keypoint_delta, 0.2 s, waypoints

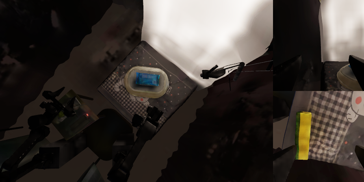R 61 987 -64, 3 99 10, 40 -10 91, 86. L -356 821 87, 65 -9 76, 76 4 -64, 70. Camera 1119, 0 99 12, 100 0 0

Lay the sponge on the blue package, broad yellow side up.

R496497480486492475498512480 L500500500503500497497500503
